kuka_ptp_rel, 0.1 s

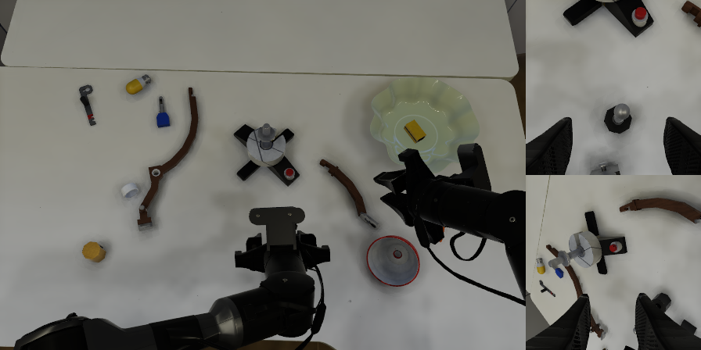R joints 2 88 -62 40 46 33, 365 -187 217, 45 48 -75, -63 -43 -65, 27. L joints -65 116 -83 42 57 -96, 295 -29 118, 56 7 -82, 14 -99 1, 59. Camera 106 -16 863, 38 3 -93, 9 -100 0

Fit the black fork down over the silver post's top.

R: PTP_REL {A1 -0.01, A2 0.11, A3 -0.15, A4 0.05, A5 0.24, A6 0.09}
R: GRIP(28.1)
L: PTP_REL {A1 -1.17, A2 0.45, A3 0.09, A4 -0.93, A5 0.84, A6 -1.99}
L: GRIP(57.8)
